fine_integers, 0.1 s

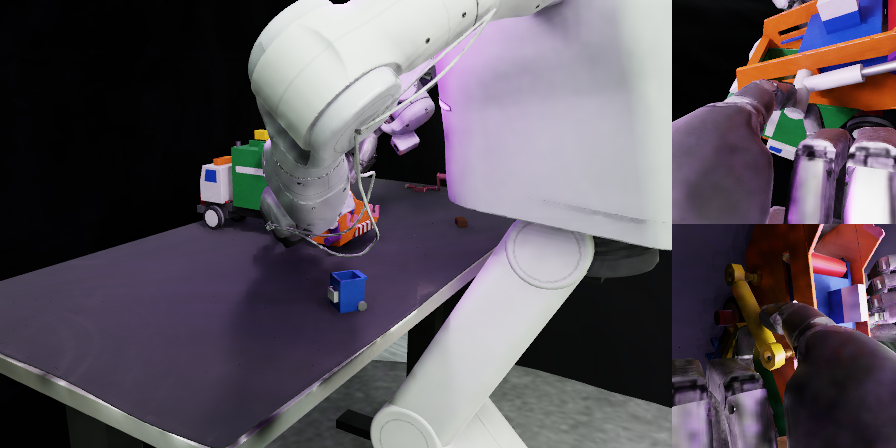R 428 -58 89, -7 45 -89, -96 23 19, 11, tips -36 -85 195, -33 -102 194, -18 -75 99, 1 -78 91, 19 -87 80. L 423 79 114, 27 -95 14, 54 3 -84, 13, tips -40 85 193, -39 105 194, -17 75 101, 3 76 93, 21 82 84. Camera -227 922 338, 54 -80 -26, -83 -56 0
42821,-5754,8942,-17199,22761,6085,1084,-3565,-8548,19463,-3278,-10241,19367,-1754,-7481,9922,106,-7846,9063,1927,-8684,8005,42299,7891,11371,2397,17206,-18350,1306,-4001,8458,19343,-3892,10527,19352,-1656,7471,10072,283,7555,9267,2061,8250,8415

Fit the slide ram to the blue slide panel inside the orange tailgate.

42744,-5356,8938,-17190,22775,6082,0,-3580,-8524,19478,-3269,-10219,19355,-1754,-7481,9921,110,-7842,9067,1927,-8684,8005,42315,7895,11387,2394,17202,-18351,0,-4009,8436,19357,-3902,10560,19369,-1656,7471,10072,283,7555,9267,2061,8250,8415
